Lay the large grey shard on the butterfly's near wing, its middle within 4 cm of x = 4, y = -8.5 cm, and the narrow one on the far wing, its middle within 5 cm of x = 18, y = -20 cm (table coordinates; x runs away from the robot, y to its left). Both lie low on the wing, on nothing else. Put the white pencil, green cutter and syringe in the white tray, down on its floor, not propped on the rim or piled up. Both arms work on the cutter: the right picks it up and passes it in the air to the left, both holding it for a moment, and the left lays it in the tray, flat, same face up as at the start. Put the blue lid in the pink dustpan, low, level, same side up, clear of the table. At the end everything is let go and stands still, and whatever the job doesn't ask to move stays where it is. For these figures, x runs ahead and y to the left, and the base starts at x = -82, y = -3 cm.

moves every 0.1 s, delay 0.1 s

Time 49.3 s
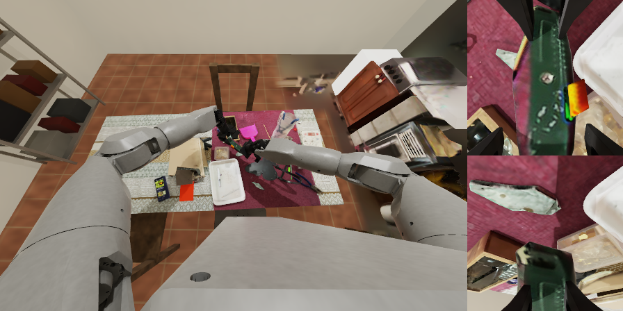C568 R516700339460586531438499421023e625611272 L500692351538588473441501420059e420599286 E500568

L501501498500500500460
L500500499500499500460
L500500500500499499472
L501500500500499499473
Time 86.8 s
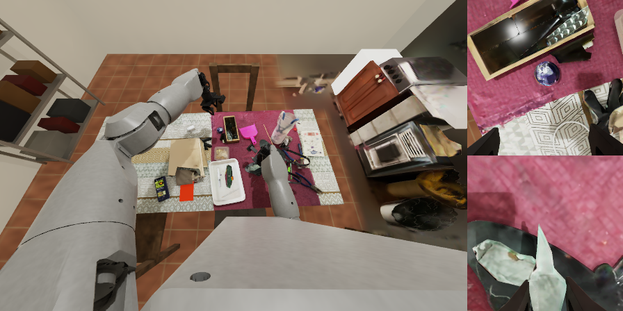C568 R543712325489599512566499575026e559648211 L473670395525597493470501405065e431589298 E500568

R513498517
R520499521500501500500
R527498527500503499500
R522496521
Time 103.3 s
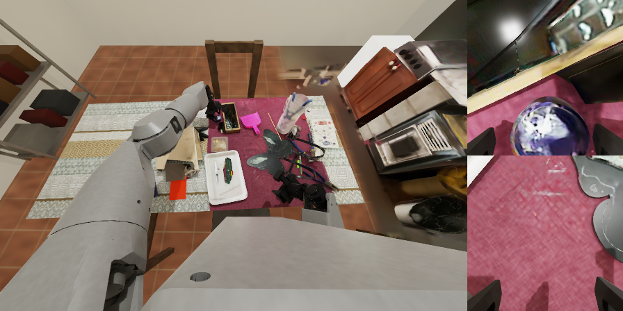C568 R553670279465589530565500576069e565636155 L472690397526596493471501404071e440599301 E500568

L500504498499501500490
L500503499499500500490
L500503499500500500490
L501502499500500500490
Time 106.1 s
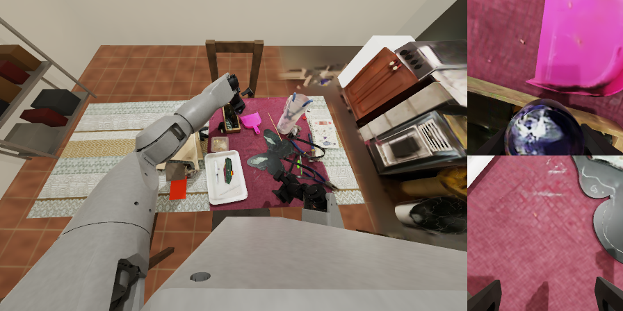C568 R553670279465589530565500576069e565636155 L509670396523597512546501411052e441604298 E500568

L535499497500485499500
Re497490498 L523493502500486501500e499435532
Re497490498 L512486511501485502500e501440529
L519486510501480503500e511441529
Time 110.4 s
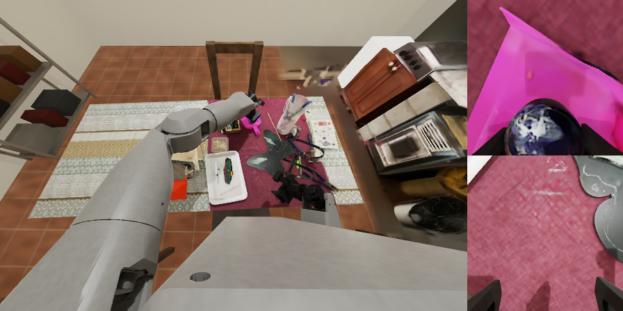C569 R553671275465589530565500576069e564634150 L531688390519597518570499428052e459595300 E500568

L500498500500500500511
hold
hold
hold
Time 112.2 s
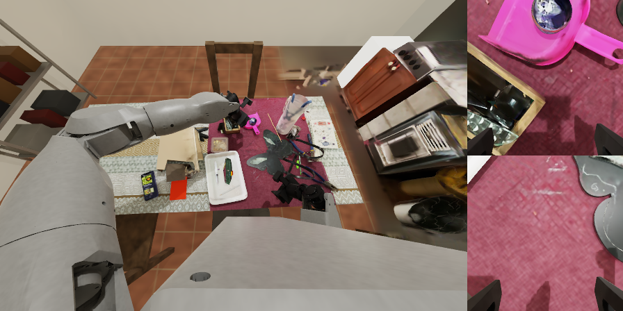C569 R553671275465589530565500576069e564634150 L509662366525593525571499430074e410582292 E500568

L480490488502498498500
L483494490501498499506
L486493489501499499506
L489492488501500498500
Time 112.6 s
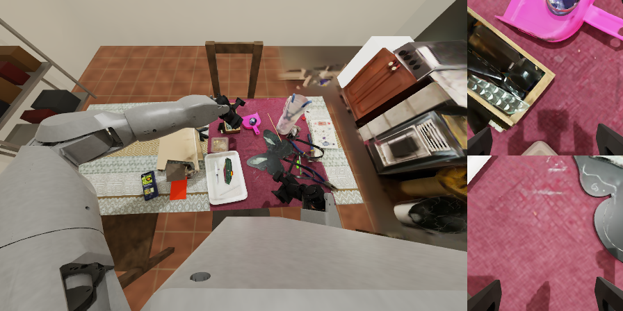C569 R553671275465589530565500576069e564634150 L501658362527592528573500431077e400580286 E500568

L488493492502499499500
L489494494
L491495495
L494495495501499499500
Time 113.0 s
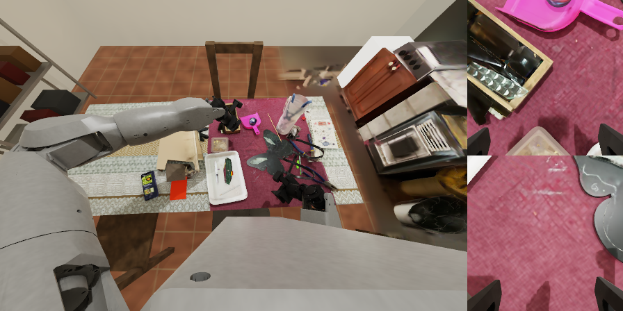C569 R553671275465589530565500576069e564634150 L497657358528591530573500431079e395579282 E500568

L493495497
L492495496
L493495497
L495496498
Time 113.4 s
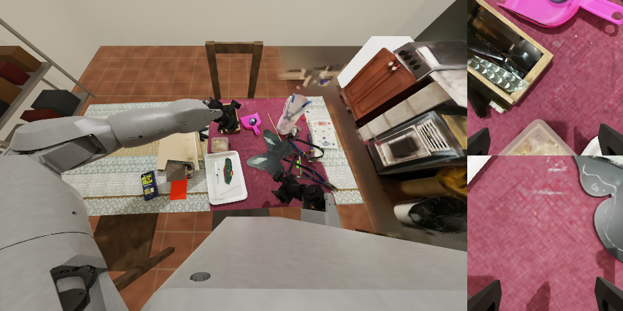C569 R553671275465589530565500576069e564634150 L495655356528591531573500432079e393578280 E500568

L498497500
L499497501
L499497501
L499497501
L499498501
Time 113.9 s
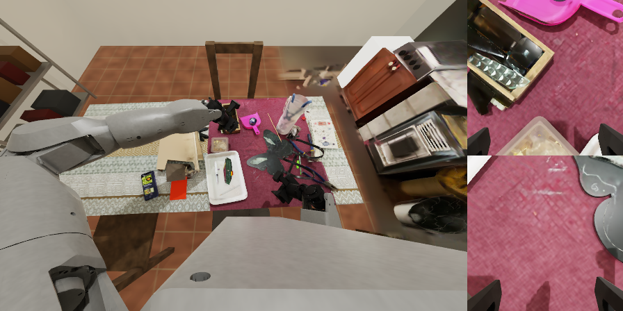C569 R553671275465589530565500576069e564634150 L495655356528591531573500432079e392578280 E500568

L499498500
hold
hold
hold
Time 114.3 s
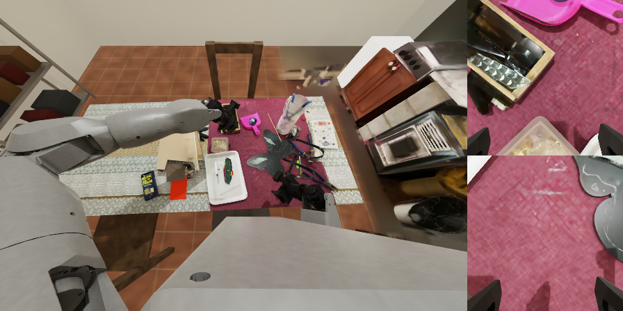C569 R553671275465589530565500576069e564634150 L495655356528591531573500432079e392578280 E500568

hold
hold
hold
hold
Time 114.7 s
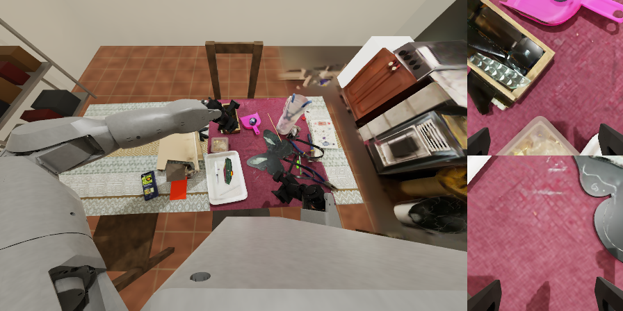C569 R553671275465589530565500576069e564634150 L495655356528591531573500432079e392578280 E500568

hold
hold
hold
hold
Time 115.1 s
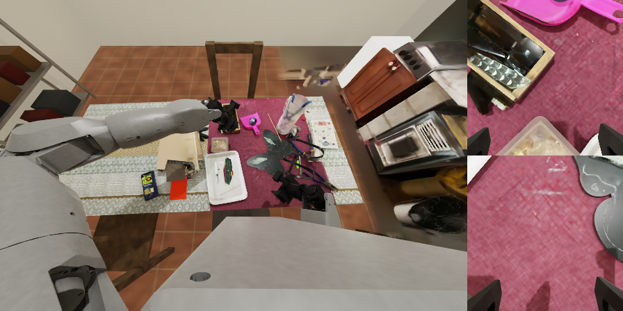C569 R553671275465589530565500576069e564634150 L495655356528591531573500432079e392578280 E500568

done
